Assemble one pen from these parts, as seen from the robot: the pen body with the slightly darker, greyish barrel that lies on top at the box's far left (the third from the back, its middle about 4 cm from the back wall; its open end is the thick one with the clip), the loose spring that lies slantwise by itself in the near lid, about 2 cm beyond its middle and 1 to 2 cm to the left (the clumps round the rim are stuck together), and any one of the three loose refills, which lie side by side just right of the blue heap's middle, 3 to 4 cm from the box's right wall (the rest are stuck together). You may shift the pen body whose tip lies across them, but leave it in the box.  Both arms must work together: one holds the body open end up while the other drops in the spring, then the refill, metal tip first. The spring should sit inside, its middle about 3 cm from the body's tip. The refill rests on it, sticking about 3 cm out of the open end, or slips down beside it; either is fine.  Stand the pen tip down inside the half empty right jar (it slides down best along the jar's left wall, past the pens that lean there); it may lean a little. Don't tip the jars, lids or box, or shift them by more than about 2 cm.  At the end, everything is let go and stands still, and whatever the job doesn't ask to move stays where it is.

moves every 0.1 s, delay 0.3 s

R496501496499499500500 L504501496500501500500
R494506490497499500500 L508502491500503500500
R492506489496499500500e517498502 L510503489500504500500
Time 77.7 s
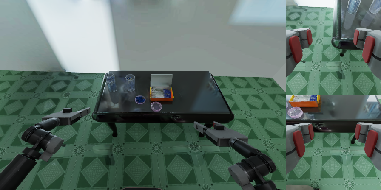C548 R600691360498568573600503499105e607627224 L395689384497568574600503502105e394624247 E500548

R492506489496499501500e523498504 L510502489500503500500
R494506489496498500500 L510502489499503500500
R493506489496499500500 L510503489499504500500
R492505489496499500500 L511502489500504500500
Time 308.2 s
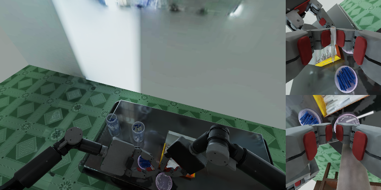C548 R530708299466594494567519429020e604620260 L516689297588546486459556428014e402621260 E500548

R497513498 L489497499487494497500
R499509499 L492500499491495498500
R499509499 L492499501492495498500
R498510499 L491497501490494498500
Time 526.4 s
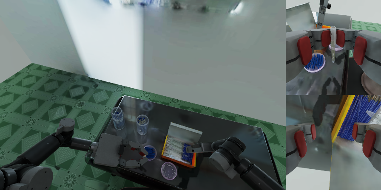C548 R589723332500595530400500501096e609624244 L507690310593537495494501400013e408612270 E500548

Le502506491
Le502506491
Le502506491
Le502506491
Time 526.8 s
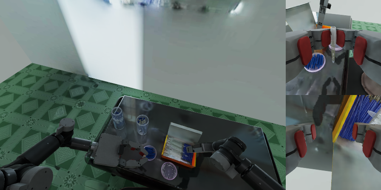C548 R590723332500595530400500501096e609624244 L507690310593537495494501400013e408612270 E500548

Le502506491
R499500500 Le503506491
R499499500 Le503506491
R499500500 Le502506491
R499501501 Le502506491
Le502506491
R500501500 Le502506491
Le502506491
Le503506491
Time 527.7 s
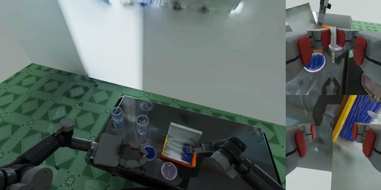C548 R590723332500595530400500501096e609624243 L507690310593537495494501400013e408612270 E500548

Le503506491
Le502506491
Le502506491
Le502506491
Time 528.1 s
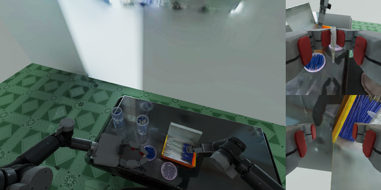C548 R590723332500595530400500501096e609624243 L507690310593537495494501400013e408612270 E500548

Le503506491
R501501499 Le503506491
R502501499 Le503506491
R502500499 Le503506491
R502500500 Le504506491
R502500500 Le504506491
Le503506491
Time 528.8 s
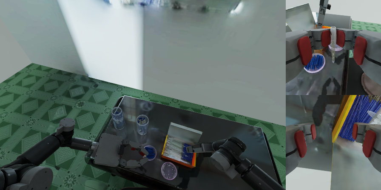C548 R590723332500595530400500501096e609624243 L508690310593537495494501400013e408612270 E500548

Le503506491
Le503506491
Le504506491
Le504506491
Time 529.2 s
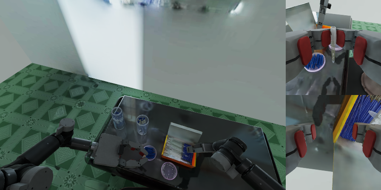C548 R590723332500595530400500501096e609624243 L507690310593537495494501400013e408612270 E500548

Le502506491
Le503506491
Le503506491
Le504506491
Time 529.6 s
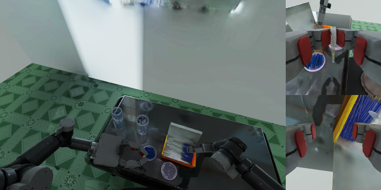C548 R590723332500595530400500501096e609624243 L507691310593538495494500400013e408612270 E500548

Le503506491
Le502506491
Le502506491
R500498500 Le503506491
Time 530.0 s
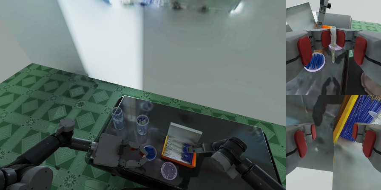C548 R590723332500595530400500501096e609624243 L507691310593537495494500400013e408612270 E500548

R500496500 Le503506491
R500495503502504500500 Le504506491
R500495507504508500500 Le504506491
R499497506502505500500 Le503506491
R498500504 Le503506491
